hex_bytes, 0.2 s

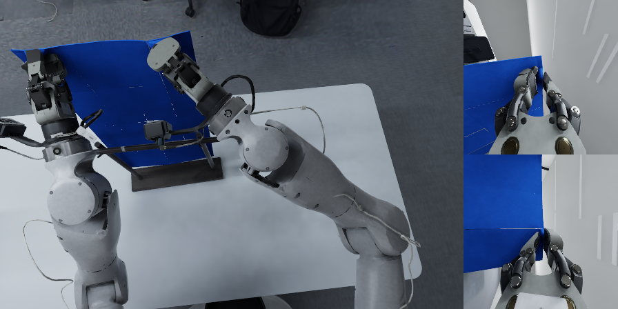R -125 449 342, -74 -26 63, 4 -94 -34, 8. L -326 449 328, -29 -37 88, 4 -93 -37, 8. Camera 1147, 0 94 33, 100 0 0

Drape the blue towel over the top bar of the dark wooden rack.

80E7F380280880D802FFF807801802800800800FFF
